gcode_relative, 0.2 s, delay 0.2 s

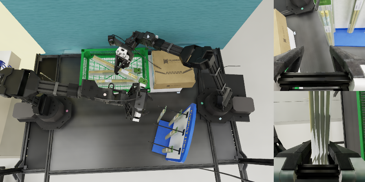R 128 83 232, -85 52 -13, 11 -8 -99, 21. L -53 -62 261, -6 -77 -64, -96 23 -19, 47. Camera -251 1 1032, 33 -1 -95, -4 -100 0

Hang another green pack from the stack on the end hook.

T1 G91 G1 X0.0 Y0.0 Z0.0 A0.0 B0.0 C0.0 S18.1
T2 G91 G1 X21.4 Y5.8 Z4.9 A7.4 B-1.7 C-1.4 S48.5
